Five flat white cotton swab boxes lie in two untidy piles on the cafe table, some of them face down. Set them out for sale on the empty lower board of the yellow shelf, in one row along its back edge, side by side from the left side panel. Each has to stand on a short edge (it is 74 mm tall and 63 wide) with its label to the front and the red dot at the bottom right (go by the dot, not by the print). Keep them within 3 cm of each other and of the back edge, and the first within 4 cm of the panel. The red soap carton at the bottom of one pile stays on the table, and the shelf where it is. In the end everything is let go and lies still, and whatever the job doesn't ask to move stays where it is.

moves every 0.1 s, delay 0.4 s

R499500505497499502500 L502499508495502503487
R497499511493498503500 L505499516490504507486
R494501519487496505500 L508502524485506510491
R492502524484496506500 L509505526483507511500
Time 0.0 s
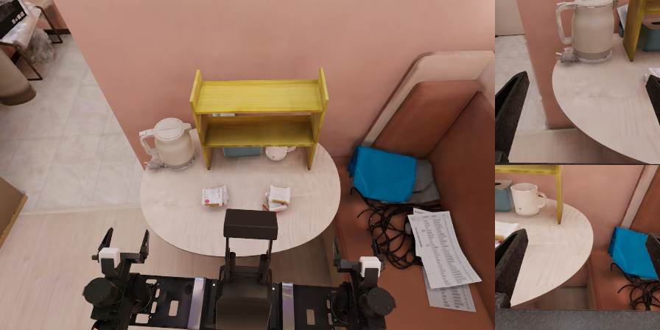C555 R571704329502500600600496498100 L410703334502500600600506498100

R489503527482495506500 L511508527483508511500
R490505527481497506500 L513508526484508511500
R489505527481497506500 L513508525484509511500
R486505527481496505500 L516508525484511512500
R482505527481495504500 L513508525485508512500
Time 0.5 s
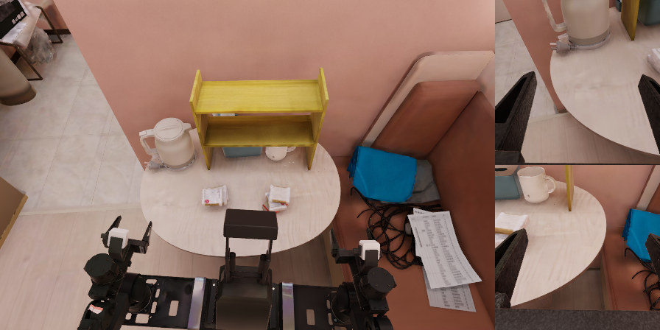C555 R568705337496517598600504503100 L413704343508519598597520488087

R484506527481497504500 L516509523485510512500
R482506527481497503500 L519510522485511512500
R481507527480498503500 L519509522486511512500
R479508526480498502500 L520510521486512513500
R478508526480499501500 L520510520487512512500
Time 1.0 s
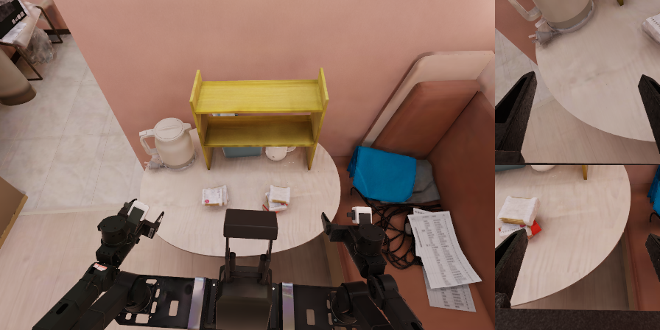C555 R563708349489546588599516504100 L420707355516545588588534467087

R476509525481499500500 L522511519487512512500
R475509525481499499500 L522511519487513512500
R474511524480499499500 L523512518487513512500
R473511524480499498500 L524512517488513511500
R471512523481500497500 L525513516488514511500
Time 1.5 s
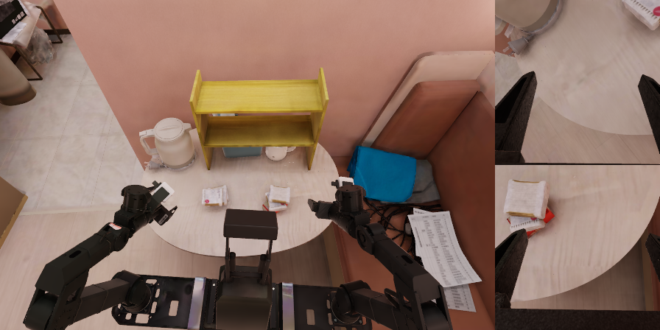C555 R554713361484572567597522499100 L429712365519567572570542443087

R469513523481500497500 L525513515488514512500
R468514521482500495500 L526513514488514512500
R468514520483500495500 L526512513489513511500
R477508514489499497500 L517508509493509506500
R481507512491499497500 L516508508494509506500
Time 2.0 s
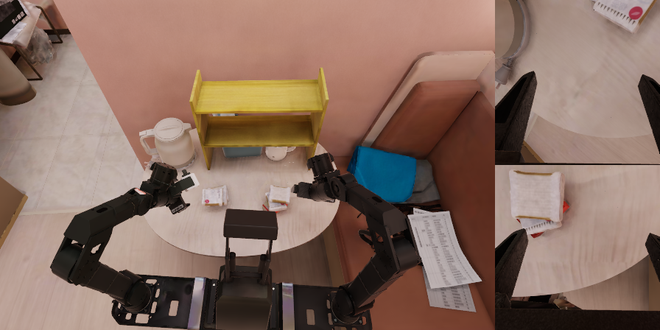C555 R542719372486591539598519491100 L440718373518583553546540421087

R482506509491500496500 L517508506493510507500
R481508510492500497500 L519509507493509507500
R485507507494500497500 L515509505494507506500
R489504506496500498500 L513506504495507505500
R490502505497500499500 L511504503496506504500
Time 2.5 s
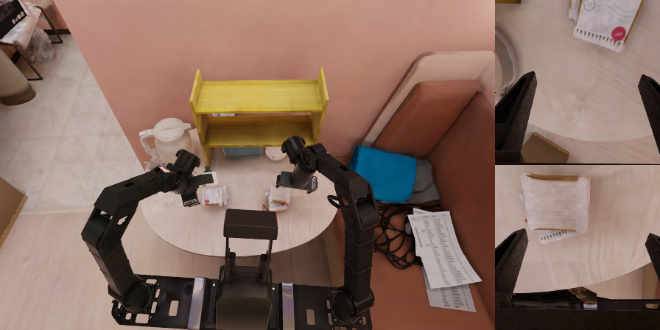C555 R532724379493598516599509487100 L450723377513592537524534409087

R493503504497500499500 L509504502497504503500
R494503503 L507503502497504503500
R494502502498500499500 L506503501497504503500
R495501502498500499500 L506503502498504503500
R495502502498500499500 L507503501498504503500
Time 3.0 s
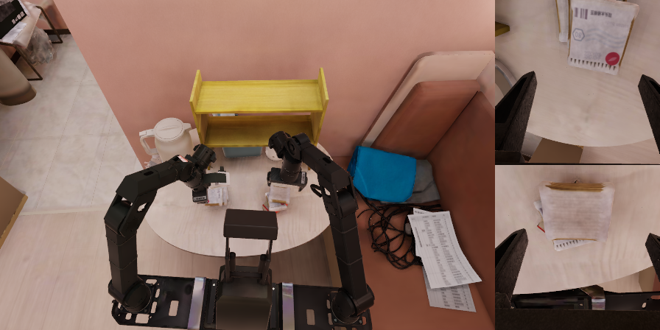C555 R526727382497600507599504486100 L457726379509596528511527404087

R496502502 L505502500498502502500
R498501501 L502501500
hold
hold
hold
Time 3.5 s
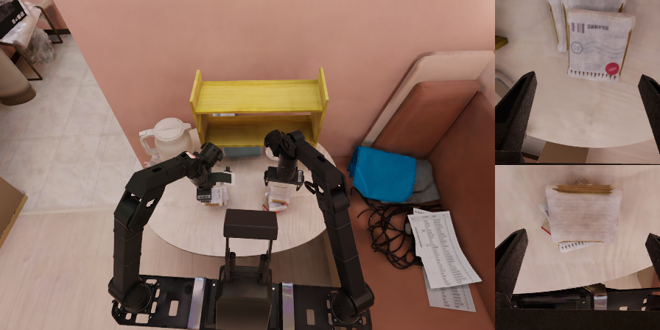C555 R524727382498600504599502485100 L460728380506597524505524403087

hold
hold
hold
R499513499498500499500 L501509500493500504500
R499523498497499499500 L502516500486500507500
R499521498497499499500 L503516502489501506500
